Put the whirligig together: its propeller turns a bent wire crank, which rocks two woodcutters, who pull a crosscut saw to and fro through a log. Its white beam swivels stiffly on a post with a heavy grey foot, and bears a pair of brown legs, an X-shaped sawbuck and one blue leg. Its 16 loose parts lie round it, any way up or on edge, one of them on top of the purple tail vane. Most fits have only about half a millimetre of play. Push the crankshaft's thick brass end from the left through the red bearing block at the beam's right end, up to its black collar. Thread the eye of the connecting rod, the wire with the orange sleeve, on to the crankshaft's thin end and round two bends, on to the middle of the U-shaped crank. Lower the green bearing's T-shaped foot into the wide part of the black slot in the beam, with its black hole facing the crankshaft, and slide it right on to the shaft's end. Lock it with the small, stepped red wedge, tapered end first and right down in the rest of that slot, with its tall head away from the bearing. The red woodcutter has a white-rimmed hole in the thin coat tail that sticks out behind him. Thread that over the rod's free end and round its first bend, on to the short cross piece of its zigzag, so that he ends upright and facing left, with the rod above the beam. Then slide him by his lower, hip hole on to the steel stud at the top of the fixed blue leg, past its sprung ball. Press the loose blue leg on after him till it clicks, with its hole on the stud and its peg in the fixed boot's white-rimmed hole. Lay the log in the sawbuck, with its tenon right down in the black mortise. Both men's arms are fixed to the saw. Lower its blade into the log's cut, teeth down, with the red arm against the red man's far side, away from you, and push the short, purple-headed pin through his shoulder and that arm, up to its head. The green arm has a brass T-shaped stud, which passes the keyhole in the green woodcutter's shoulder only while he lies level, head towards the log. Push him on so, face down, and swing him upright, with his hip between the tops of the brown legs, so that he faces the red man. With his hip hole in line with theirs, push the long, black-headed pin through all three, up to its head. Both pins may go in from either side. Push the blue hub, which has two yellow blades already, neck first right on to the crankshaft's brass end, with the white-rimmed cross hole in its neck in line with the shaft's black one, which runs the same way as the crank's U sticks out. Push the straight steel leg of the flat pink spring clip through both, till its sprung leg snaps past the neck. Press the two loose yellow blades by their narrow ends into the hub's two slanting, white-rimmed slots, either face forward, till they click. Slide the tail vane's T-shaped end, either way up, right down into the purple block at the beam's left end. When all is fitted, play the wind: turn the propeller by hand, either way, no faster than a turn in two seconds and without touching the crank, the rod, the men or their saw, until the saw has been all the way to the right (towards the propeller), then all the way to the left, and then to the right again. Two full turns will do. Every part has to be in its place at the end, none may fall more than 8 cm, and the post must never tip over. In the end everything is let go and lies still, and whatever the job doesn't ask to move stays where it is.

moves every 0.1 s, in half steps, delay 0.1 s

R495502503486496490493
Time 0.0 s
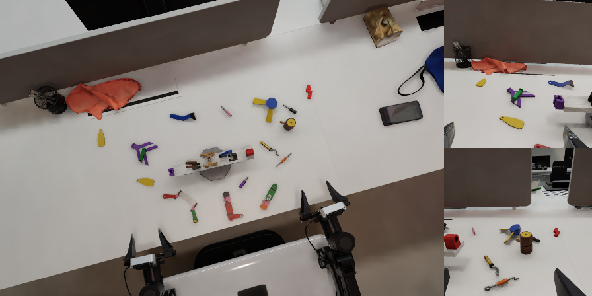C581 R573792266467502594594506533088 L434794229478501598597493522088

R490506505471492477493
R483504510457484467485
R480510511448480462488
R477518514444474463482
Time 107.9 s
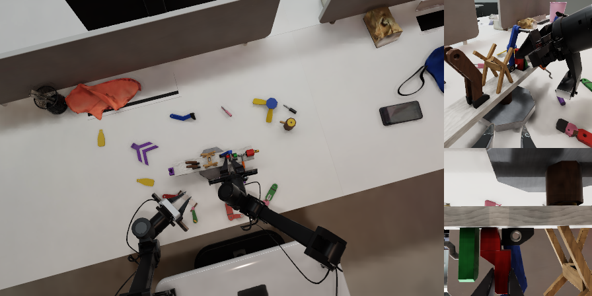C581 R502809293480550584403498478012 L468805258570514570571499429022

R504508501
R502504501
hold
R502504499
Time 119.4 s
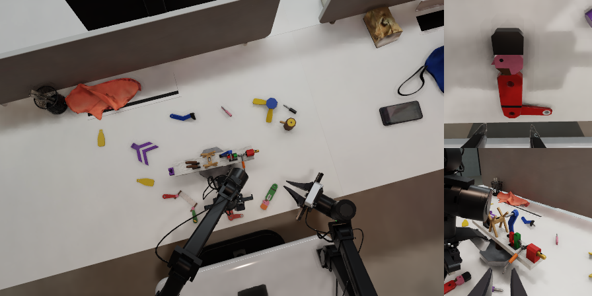C581 R548786267413506549549501587016 L504825245506597476598500521035

hold
L501512496
L502526494
L503530497
L502528499
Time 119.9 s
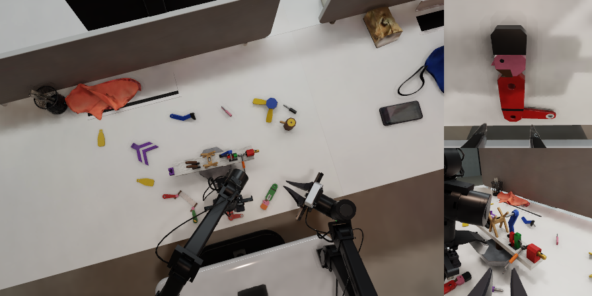C581 R548786267413506549549501587016 L504829244505597475598500521035

L502524499
L502522499
L503514503
L504512501
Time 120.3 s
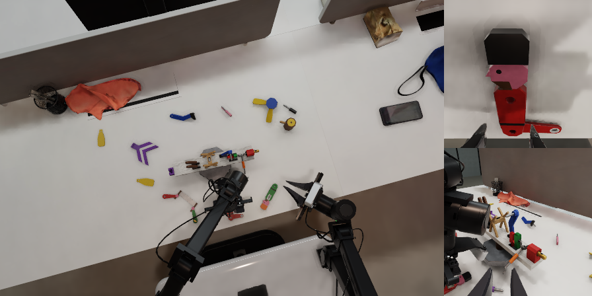C581 R548786267413506549549501587016 L504832243505597475598500521035

L502514501
L502514499
L502514499
L502516499
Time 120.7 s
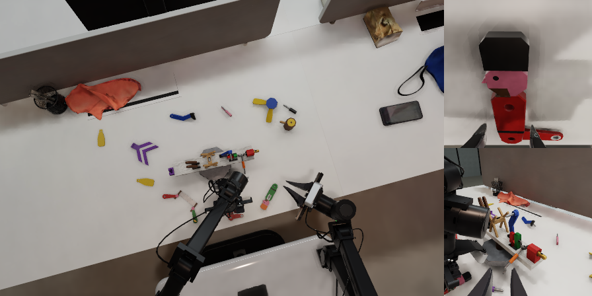C581 R548786267413506548549501587016 L504835243505597476598500521035

L502514499
L504508501
L501504502
L501502502
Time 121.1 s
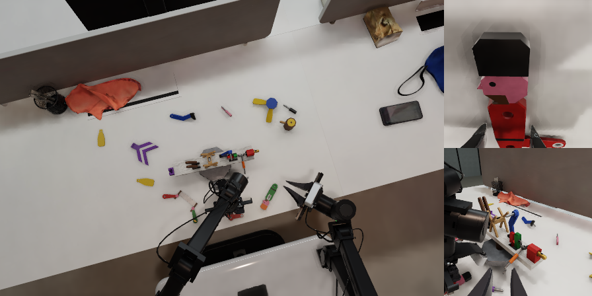C581 R548786267413506548549501587016 L505836242505597476598500521035

L501504502
L501504502
hold
hold
hold
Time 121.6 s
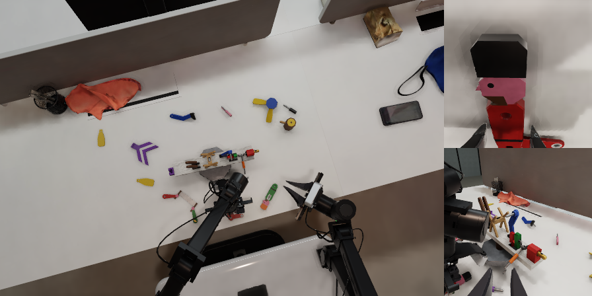C581 R548786267413506548549501587016 L505836243505597476598500521035

L500502500500500500465
L500502500500500500465
L500502500500500500476
L500502500500500500476
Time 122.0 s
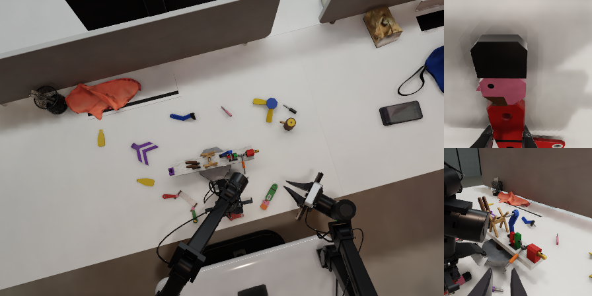C581 R548786267413506548549501587016 L505836243506597476598499521024

L498500499500500500476
L499500498
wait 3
L500482500
L500464500
L500454500
L501452498
L501466498
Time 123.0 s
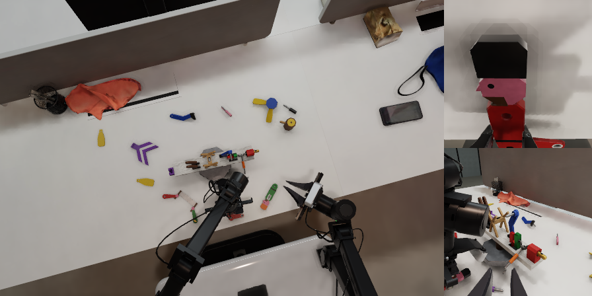C581 R548786267413506548549501587016 L505831243505597476598500521024

L501480498
L502490501
L502490501
L502490501
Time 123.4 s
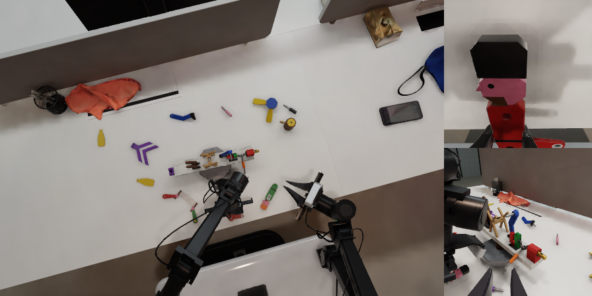C581 R548786267413506548549501587016 L504829242505597476598500521024

L502492501
L501496502
hold
hold
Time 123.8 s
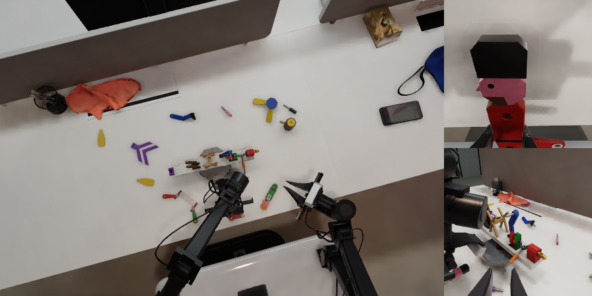C581 R548786267413506548549501587016 L505828243505597476598500521024

hold
R500520508496498491500 L494490500516508502490
R499540516493494481500 L487480502532516503490
R499568516488488470500 L484472512555524505490
R500586515486482461500 L483472524569528505490
R499592502486476461500 L496486549574526509490
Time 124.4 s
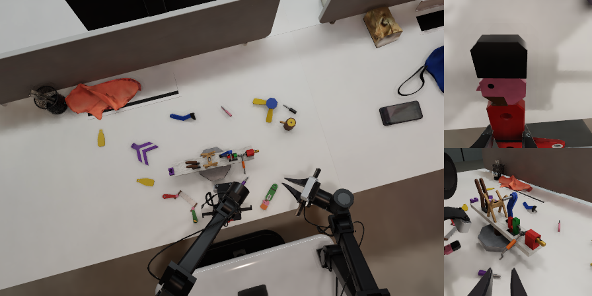C581 R548796271413524542544500590016 L501824241501600503600499508024

R501590490485472465500 L513498572574522509490
R502568480488472476500 L523504579573516508490
R502550478490476483500 L527494579571512508490
R501524482496484493500 L527478574571506506490
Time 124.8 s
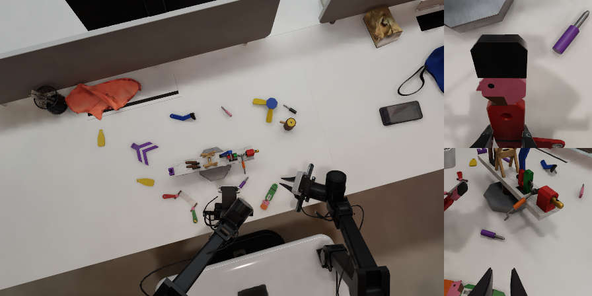C581 R548810270414543527530501595016 L503825252498590544600504497024

R499508487499492498500 L525470565569502505490
R498498491 L516458552567498505490
R498496493 L513450541566494502490
R497496495 L507446533564490502490
